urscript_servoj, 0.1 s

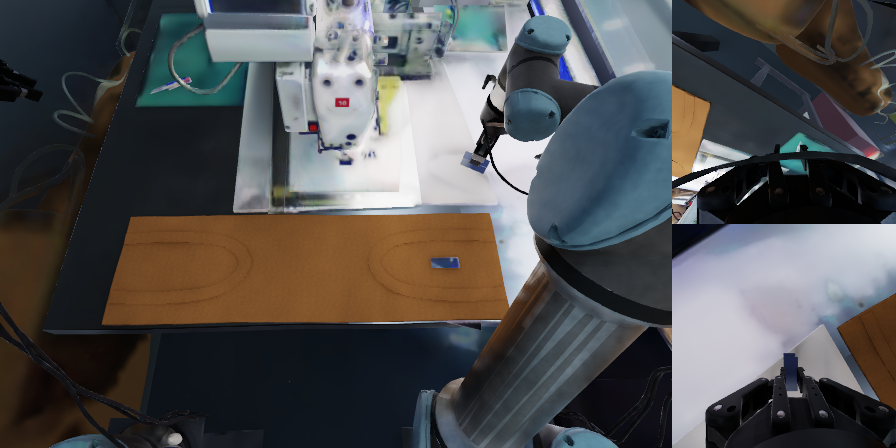R joints 74 -66 103 -127 -90 -74, 601 -335 49, 0 0 -100, -86 52 0, 21. L joints 115 -56 75 -115 -125 78, 671 599 188, 33 -47 -82, 82 58 0, 36. Camera 69 0 753, 46 -1 -89, -1 -100 1
servoj([1.2977, -1.1486, 1.7973, -2.2182, -1.5713, -1.2961]) # right
rq_move(193) # right
servoj([2.0075, -0.9837, 1.3040, -2.0076, -2.1741, 1.3596]) # left
rq_move(151) # left

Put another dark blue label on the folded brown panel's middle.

servoj([1.2984, -1.1493, 1.7965, -2.2180, -1.5713, -1.2951]) # right
rq_move(206) # right
rq_move(150) # left
